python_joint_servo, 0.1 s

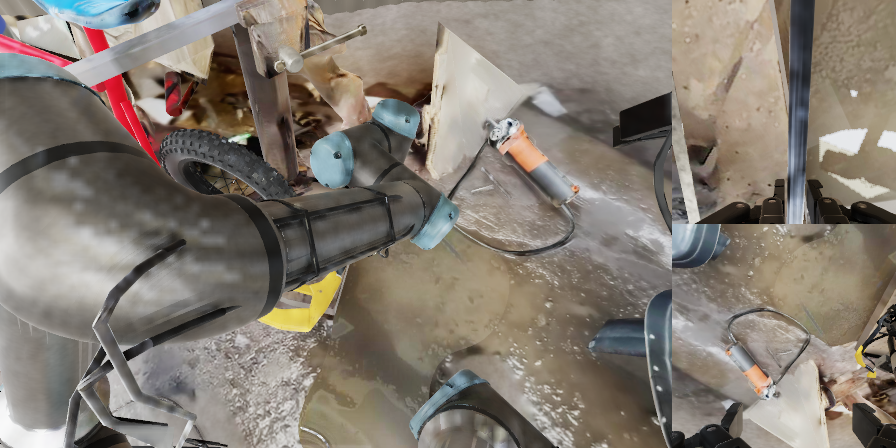R joints 44 -126 109 -94 -71 -42, 372 -341 525, 47 -1 -88, 0 100 -1, 88. L joints 44 -59 97 -107 -94 -202, 448 -23 102, -30 22 -93, -41 -91 -8, 21. Camera 79 -2 850, 50 1 -87, 1 -100 -1
right.servo_j([0.775, -2.199, 1.909, -1.644, -1.243, -0.734])
right.gripper.move(0.088)
left.servo_j([0.766, -1.021, 1.697, -1.875, -1.634, -3.522])
left.gripper.move(0.021)

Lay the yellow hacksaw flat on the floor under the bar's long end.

left.servo_j([0.764, -1.029, 1.697, -1.871, -1.637, -3.525])
left.gripper.move(0.000)
